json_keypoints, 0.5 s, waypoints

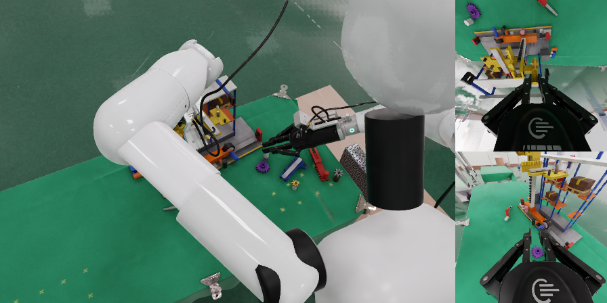R 492 -74 151, 40 80 -44, 90 -43 3, 19. L 575 187 315, 44 3 -90, -7 100 0, 16. Camera -133 351 1196, 52 -24 -82, -42 -91 0
{"right": {"points": [444.0, -170.6, 203.9, 474.0, -65.7, 150.2, 509.2, -82.3, 151.6]}, "left": {"points": [522.2, 183.0, 422.0, 574.0, 205.2, 314.6, 576.6, 169.1, 314.4]}}

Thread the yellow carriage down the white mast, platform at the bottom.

{"right": {"points": [443.9, -170.7, 203.7, 473.8, -65.8, 150.0, 509.1, -82.5, 151.4]}, "left": {"points": [524.4, 159.0, 380.4, 577.0, 172.4, 273.0, 578.3, 152.5, 273.0]}}
